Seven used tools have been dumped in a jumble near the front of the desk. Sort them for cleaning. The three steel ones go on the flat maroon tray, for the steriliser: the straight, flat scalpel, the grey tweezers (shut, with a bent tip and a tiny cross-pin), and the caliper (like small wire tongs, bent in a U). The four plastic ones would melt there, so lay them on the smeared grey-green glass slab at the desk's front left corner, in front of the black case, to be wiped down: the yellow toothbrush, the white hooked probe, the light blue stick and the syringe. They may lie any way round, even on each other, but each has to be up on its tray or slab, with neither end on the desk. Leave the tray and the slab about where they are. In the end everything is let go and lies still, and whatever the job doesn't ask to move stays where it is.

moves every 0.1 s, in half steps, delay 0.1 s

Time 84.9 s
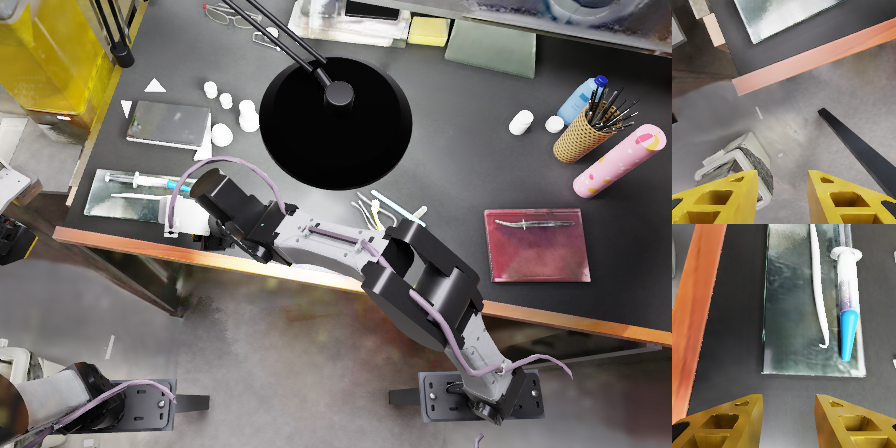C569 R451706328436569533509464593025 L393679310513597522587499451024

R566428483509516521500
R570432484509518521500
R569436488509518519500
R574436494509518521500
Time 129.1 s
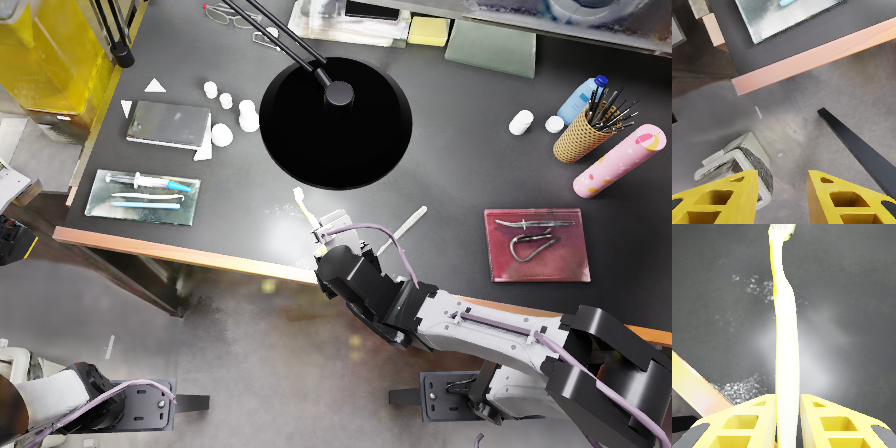C569 R506700315465567565587498549011 L393679310513597522587499452023

R413514502497466490500
R412516504497464490500
R416516504497464490500
R416518504497464490500
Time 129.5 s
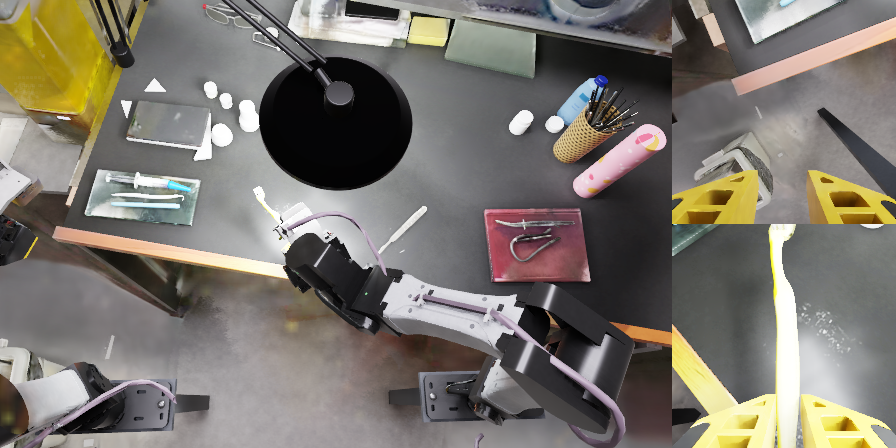C569 R490700317457568560578494562011 L393679310513597522587499452023

R412516506499462490500
R416520506496462488500
R418524505496462486500
R418526507496462486500
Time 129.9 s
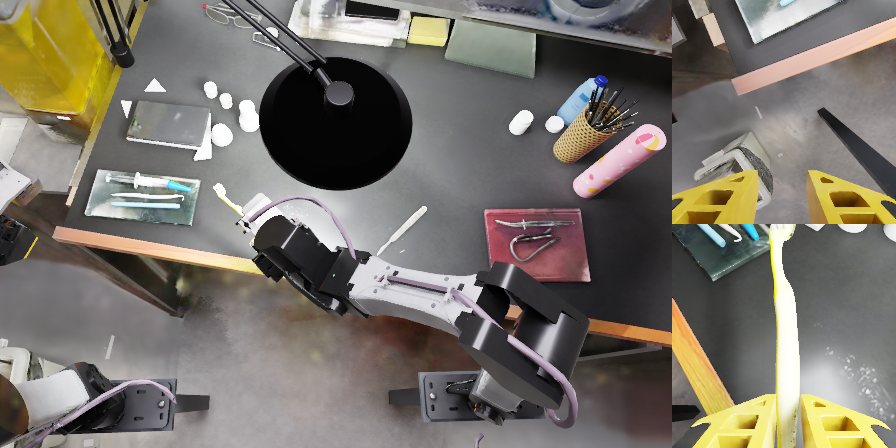C569 R476700321451568554568490573011 L393679310513597522587499452023

R422526507496462488500
R422526509496462488500
R421526513496462488500
R425526512496462488500
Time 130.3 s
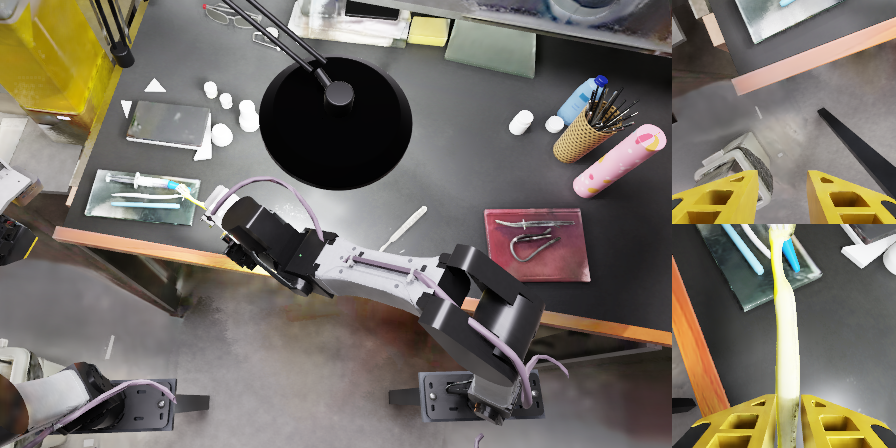C569 R463700325446570547554487583011 L393679310513597522587499452023

R423528515496462488500
R424528517496460488500
R428530518497462490500
R430530522497462490500
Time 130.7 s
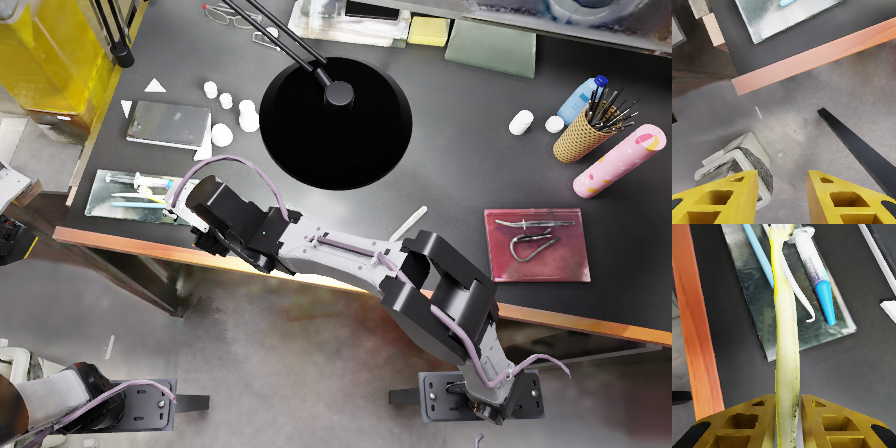C569 R449700328442572538539483591011 L393679310513597522587499452023

R429532524497460490500
R431532526499462492500
R442546518497468494500
R455558512495476493500
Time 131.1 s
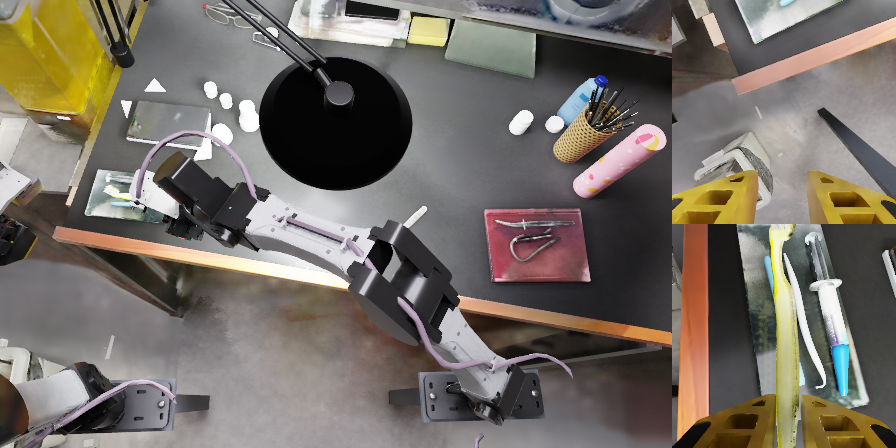C569 R436701333438573530523480595011 L393679310513597522587499452023

R469564506491482491500
R477564505491486491500
R480556503491488495500
R488546500492490497500
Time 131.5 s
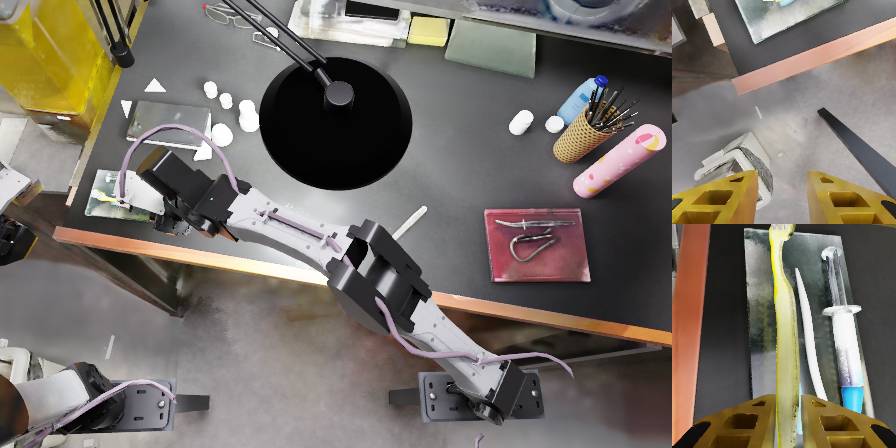C569 R431706334439574527517479596011 L393679310513597522587499452023

R497546496489492495500
R503550494489494493500
R505548493489494495500
R507552493489494493500
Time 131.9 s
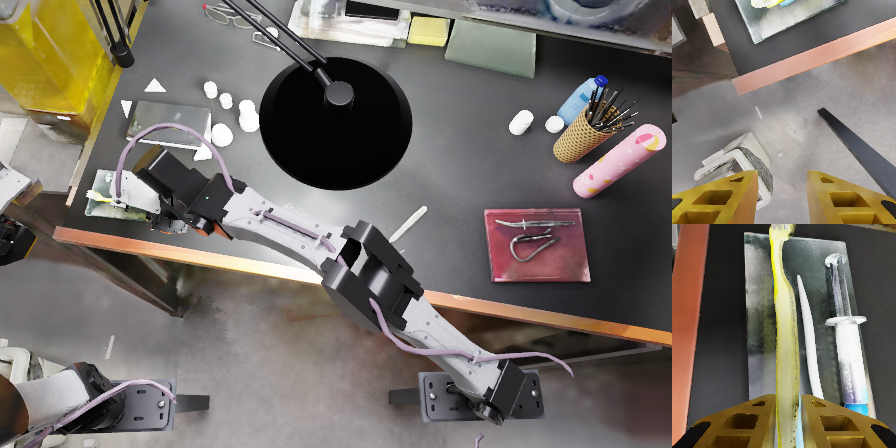C569 R429707335438574526516479597011 L393679310513597522587499452023

R507552493489494493500
R507556495489494493500
R507554493489496493500
R507550493489496495500
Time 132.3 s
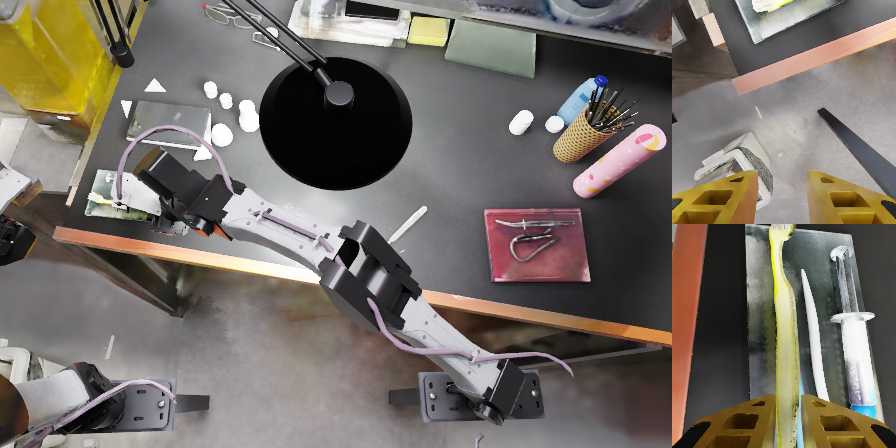C569 R429710335439575525515480597011 L393679310513597522587499452023

R507546495489496495500
R507544495489496495500
R507544495491496495500
R505542495491496495500
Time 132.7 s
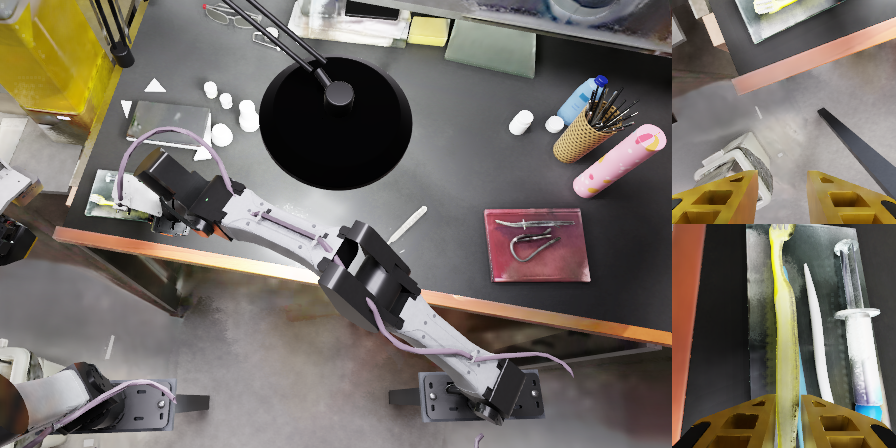C569 R429710335439575525515480597011 L393679310513597522587499452023

R505542495491496495500
R505540495491496495514
R507536495492496497507
R508520497494496499500
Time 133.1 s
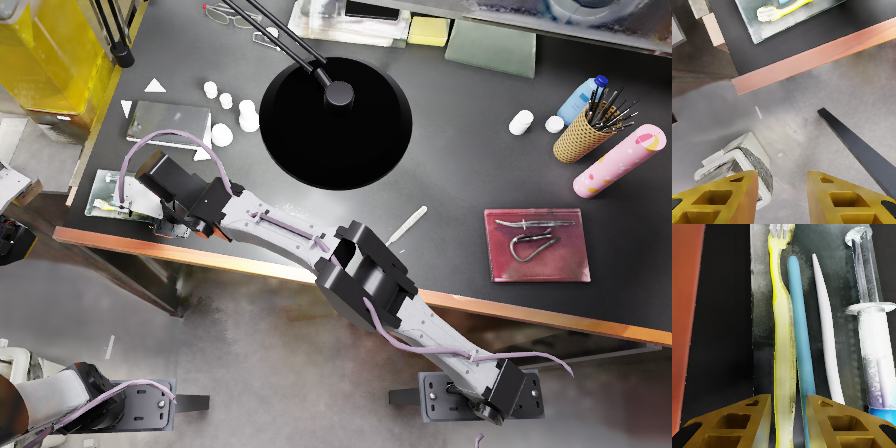C569 R429713334440577523514481597019 L393679310513597522587499452023

R506510499
R506510499
R504510497
R504510499
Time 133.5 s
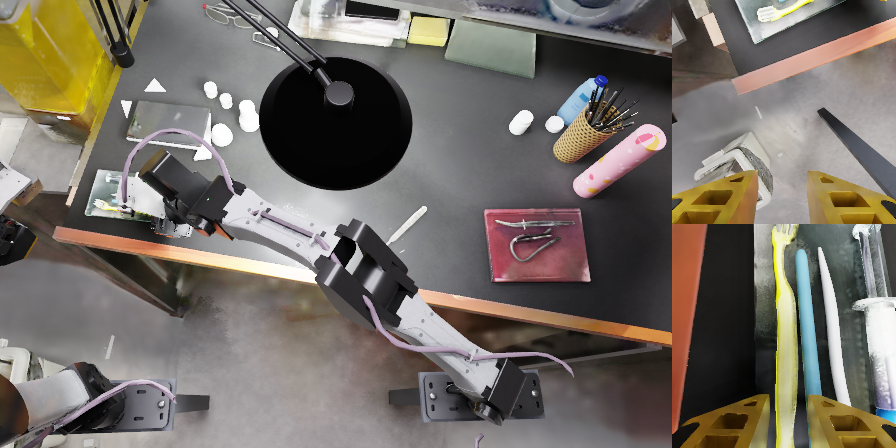C569 R430714334439577521513483598018 L393679310513597522587499452023

R504510499
R504510499
R504510499
R504510499
R504510499
R504510499
R504508499
R504508499
R504508499
R504508499
R504508499
R504508499
R504508499
R504506499
R504506499
R504506499
R504488499500502500500
R504470499503502504500
